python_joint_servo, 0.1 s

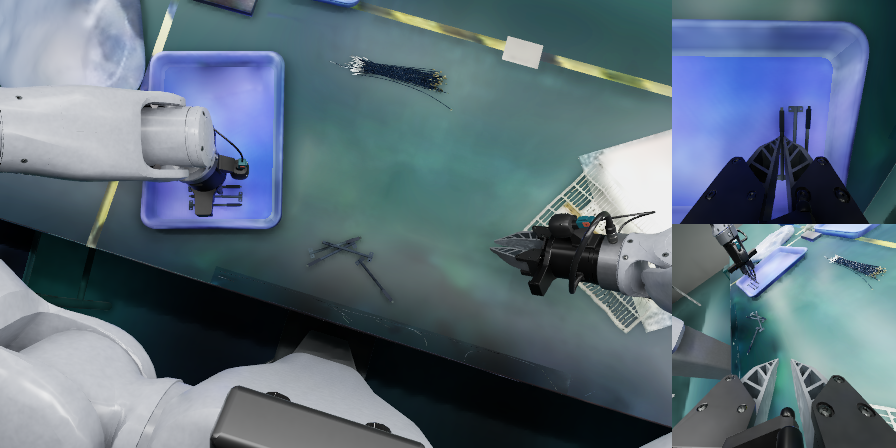R joints -146 60 73 -105 105 -34 43, 294 -205 119, 1 71 -71, 87 -36 -35, 14. L joints -18 -30 63 -114 -53 40 -16, 274 278 19, 0 0 -100, -96 -29 0, 3. Camera 146 15 855, 15 4 -99, 29 -96 0
right.servo_j([-2.555, 1.048, 1.281, -1.834, 1.838, -0.587, 0.746])
right.gripper.move(0.014)
left.servo_j([-0.309, -0.531, 1.105, -1.996, -0.919, 0.703, -0.283])
left.gripper.move(0.003)

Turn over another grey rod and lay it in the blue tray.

left.servo_j([-0.290, -0.539, 1.099, -1.985, -0.922, 0.696, -0.275])
left.gripper.move(0.000)
